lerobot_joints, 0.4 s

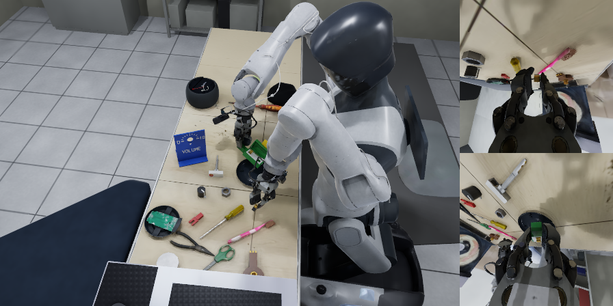R joints 54 -66 -57 -109 115 35 17, 373 -88 93, 2 32 -95, -46 -84 -29, 21. L joints -59 -96 50 -129 -1 -15 -50, 280 167 64, 26 42 -87, -84 55 1, 11. Camera 291 835 1122, 9 -64 -76, -99 -15 1
{"right_j1.pos": 54.4, "right_j2.pos": -66.2, "right_j3.pos": -57.4, "right_j4.pos": -108.7, "right_j5.pos": 114.8, "right_j6.pos": 35.1, "right_j7.pos": 17.4, "right_grip.pos": 17, "left_j1.pos": -59.5, "left_j2.pos": -95.5, "left_j3.pos": 50.2, "left_j4.pos": -129.0, "left_j5.pos": -1.3, "left_j6.pos": -15.5, "left_j7.pos": -49.6, "left_grip.pos": 9}

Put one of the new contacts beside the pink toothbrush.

{"right_j1.pos": 55.1, "right_j2.pos": -67.1, "right_j3.pos": -58.2, "right_j4.pos": -108.7, "right_j5.pos": 115.3, "right_j6.pos": 34.2, "right_j7.pos": 17.9, "right_grip.pos": 0, "left_j1.pos": -53.2, "left_j2.pos": -96.9, "left_j3.pos": 52.4, "left_j4.pos": -127.4, "left_j5.pos": 1.3, "left_j6.pos": -11.8, "left_j7.pos": -51.5, "left_grip.pos": 0}
